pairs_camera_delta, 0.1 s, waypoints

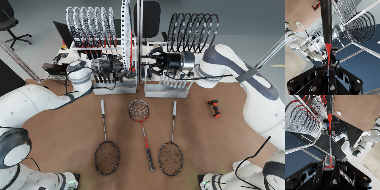R 3 -158 581, -100 -2 -1, -2 100 -2, 35. L -54 -159 680, 98 2 -18, 2 -100 3, 7. Camera 1116, 3 -58 -81

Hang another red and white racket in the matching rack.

R: position x=-4 y=-1 z=+0 rotation rx=-0.3 ry=-0.5 rz=+0.4 grip=-1 | L: position x=+1 y=-1 z=-3 rotation rx=+0.2 ry=+0.3 rz=+0.2 grip=-7
